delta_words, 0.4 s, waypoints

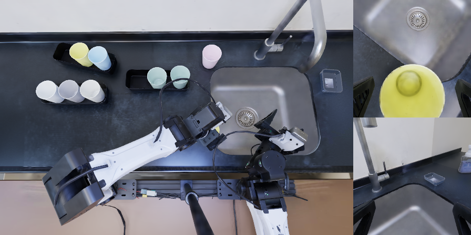R 342 583 127, 62 9 78, 78 6 -62, 94. L 122 665 128, 50 84 22, 57 -13 -81, 93. Camera 763, -1 97 24, 100 1 0

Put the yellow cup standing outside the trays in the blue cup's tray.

R right 0 tipaway 0 L right 3 down 29 away 4 tipaway 1 ccw 1 tipright 1 open 1
